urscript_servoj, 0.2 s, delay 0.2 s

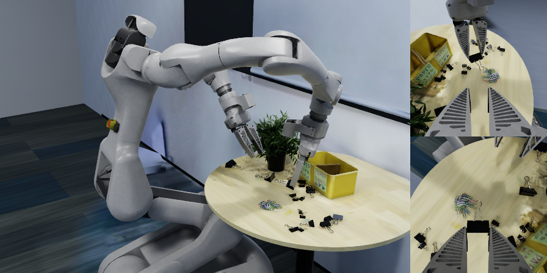R joints 50 -51 -148 -90 23 25 59, 306 -250 100, -15 19 -97, 72 70 3, 48. L joints 8 46 65 -134 -103 66 31, 237 -98 159, 21 -57 -79, -94 -35 0, 39. Base. Camera -652 -1493 819, 41 84 -34, 90 -44 0
servoj([0.8719, -0.8838, -2.5784, -1.5763, 0.4018, 0.4345, 1.0302]) # right
rq_move(153) # right
servoj([0.1453, 0.7992, 1.1326, -2.3342, -1.8009, 1.1514, 0.5324]) # left
rq_move(172) # left
set_base([0.000, 0.000, 0.0000])

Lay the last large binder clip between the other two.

servoj([1.0246, -0.9741, -2.6272, -1.9079, 0.6526, -0.0623, 0.9630]) # right
rq_move(159) # right
rq_move(170) # left
set_base([0.000, 0.000, 0.0002])
